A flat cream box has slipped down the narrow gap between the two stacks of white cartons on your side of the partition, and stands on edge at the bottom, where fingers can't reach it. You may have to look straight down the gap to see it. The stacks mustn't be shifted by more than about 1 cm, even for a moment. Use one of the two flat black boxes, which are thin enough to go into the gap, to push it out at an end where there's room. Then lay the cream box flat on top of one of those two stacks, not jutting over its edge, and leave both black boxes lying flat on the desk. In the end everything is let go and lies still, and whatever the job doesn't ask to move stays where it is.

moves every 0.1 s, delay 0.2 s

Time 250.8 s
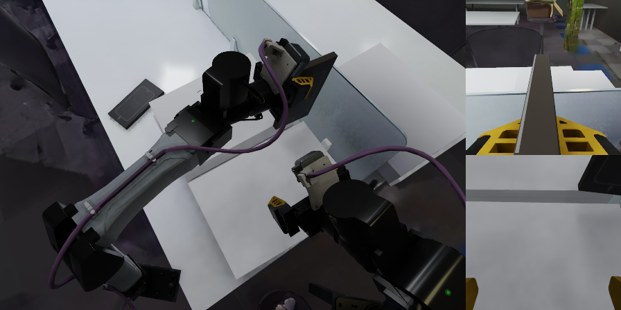C568 R522623288460565565585500553093 L529607333587517546547496412010

L498495500
L499496499
L499496499
L499496499
L499496499
L499496499
L499496499
L499496499
L499496499
L499496499
L499497499
L503502503
L506507507501500501491
L506517507
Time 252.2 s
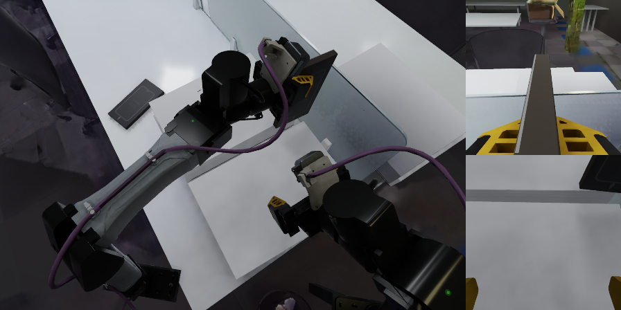C568 R522623288460565565585500553093 L528606334587516547548496412010

L506528506
L505545506
L505560505497500504491
L505569505496500505491
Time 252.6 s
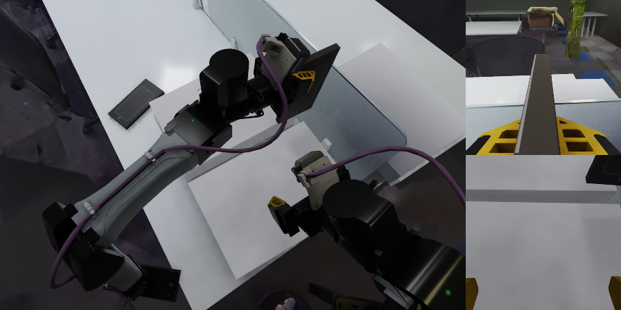C568 R522623288460565565585500553093 L529605334587511547548498412010

L505568505497501504491
L505558505497501503491
L504559504497501503491
L503559503497501503491
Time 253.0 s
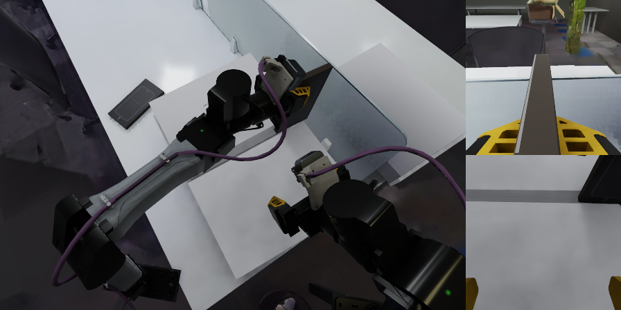C568 R522623288460565565585500553093 L530619335587514547548497412010

L501563501497501504491
L500567501496501505491
L492554496497501505491
L484539492498501504491
